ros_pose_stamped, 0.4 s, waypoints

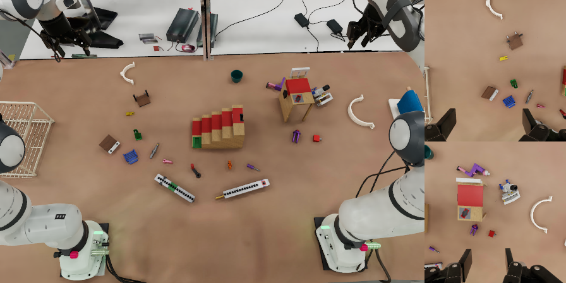R 574 -534 481, -2 2 -100, 14 -99 -3, 48. L 571 469 462, -3 -5 -100, -1 -100 5, 88. Camera -157 -10 1206, 44 0 -90, -2 -100 -1
right_pose: {position: {x: 0.5740, y: -0.5344, z: 0.4805}, orientation: {x: -0.997, y: -0.071, z: 0.011, w: 0.013}}
right_gripper: {position: 0.0479}
left_pose: {position: {x: 0.5706, y: 0.4689, z: 0.4624}, orientation: {x: 1.000, y: -0.006, z: -0.017, w: 0.025}}
left_gripper: {position: 0.0875}

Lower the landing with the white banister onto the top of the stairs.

right_pose: {position: {x: 0.6198, y: -0.4882, z: 0.4201}, orientation: {x: -0.947, y: -0.320, z: 0.005, w: 0.010}}
right_gripper: {position: 0.0345}
